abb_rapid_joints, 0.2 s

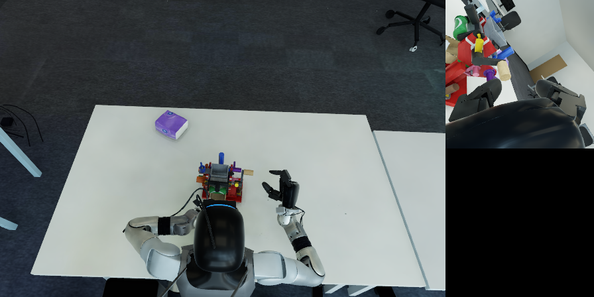R joints -7 -56 15 -7 9 -24 -47, 311 -174 196, 60 80 -1, 44 -32 84, 44, tips -16 57 131, -17 111 128, -50 43 60. L joints -47 47 -72 -34 8 40 -3, 186 -13 31, -38 -31 -87, 64 -77 0, 68, tips 13 43 126, 14 122 134, 45 40 55. Camera -152 3 1053, 56 -1 -83, 2 -100 3
T_ROB_R: MoveAbsJ [-7.2,-56.2,15.3,-7.2,9.1,-24.2,-46.8], vmax, fine, tool0;
T_ROB_R: g_MoveTo 44.5;
T_ROB_R: Set_thumb [-15.6,57.3,130.7];
T_ROB_R: Set_index [-17.3,110.9,128.1];
T_ROB_R: Set_middle [-49.8,42.9,59.8];
T_ROB_L: MoveAbsJ [-47.3,46.8,-72.1,-34.3,8.0,40.1,-3.1], vmax, fine, tool0;
T_ROB_L: g_MoveTo 67.9;
T_ROB_L: Set_thumb [13.1,43.2,125.9];
T_ROB_L: Set_index [14.0,122.4,133.7];
T_ROB_L: Set_middle [45.0,39.7,54.7];

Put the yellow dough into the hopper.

T_ROB_R: g_MoveTo 41.9;
T_ROB_R: Set_thumb [-15.6,57.1,130.7];
T_ROB_R: Set_middle [-49.7,42.9,59.6];
T_ROB_L: MoveAbsJ [-47.4,46.7,-72.0,-33.9,7.9,39.8,-3.2], vmax, fine, tool0;
T_ROB_L: g_MoveTo 60.7;
T_ROB_L: Set_thumb [12.7,44.4,125.9];
T_ROB_L: Set_index [13.7,121.2,133.8];
T_ROB_L: Set_middle [45.0,39.8,54.7];
